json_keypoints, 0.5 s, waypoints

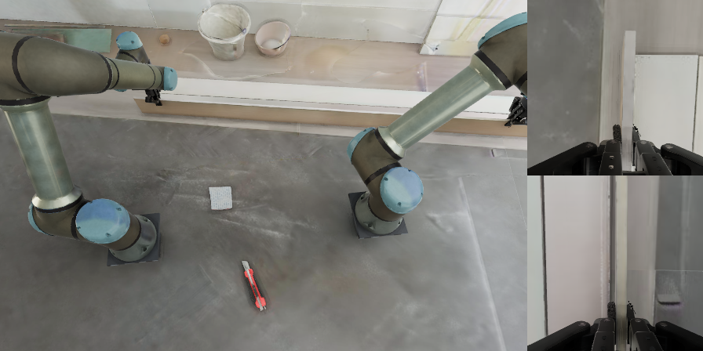R 323 -1041 96, 0 0 -100, -98 19 0, 11. L 595 365 95, 0 0 -100, 98 -18 0, 11. Camera -281 -13 1122, 42 -3 -91, -10 -99 -2
{"right": {"points": [322.9, -1041.4, 216.1, 337.9, -1044.1, 96.0, 307.1, -1038.1, 96.1]}, "left": {"points": [595.2, 365.0, 215.4, 610.0, 362.1, 95.4, 579.5, 367.8, 95.5]}}

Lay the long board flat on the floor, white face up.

{"right": {"points": [248.9, -1030.3, 194.3, 301.0, -1040.6, 86.2, 282.7, -1037.1, 78.9]}, "left": {"points": [521.1, 376.4, 194.1, 573.2, 365.9, 86.0, 554.9, 369.4, 78.7]}}
